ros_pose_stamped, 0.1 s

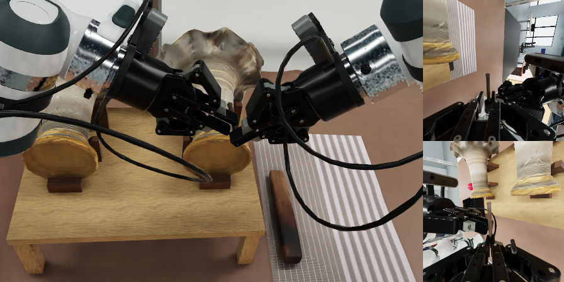R 396 -134 371, -3 77 -64, 3 -64 -77, 5. L 422 -117 373, -14 -90 -42, 2 -42 91, 19. Camera -13 -26 812, 67 -11 -74, -7 -99 9
right_pose: {position: {x: 0.3955, y: -0.1342, z: 0.3713}, orientation: {x: -0.906, y: -0.017, z: 0.006, w: 0.423}}
right_gripper: {position: 0.0052}
left_pose: {position: {x: 0.4223, y: -0.1173, z: 0.3733}, orientation: {x: 0.842, y: -0.033, z: -0.065, w: 0.535}}
left_gripper: {position: 0.0190}

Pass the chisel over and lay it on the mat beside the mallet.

right_pose: {position: {x: 0.3941, y: -0.1333, z: 0.3723}, orientation: {x: -0.906, y: -0.019, z: 0.008, w: 0.423}}
right_gripper: {position: 0.0002}
left_pose: {position: {x: 0.4222, y: -0.1175, z: 0.3735}, orientation: {x: 0.841, y: -0.033, z: -0.066, w: 0.536}}
left_gripper: {position: 0.0355}
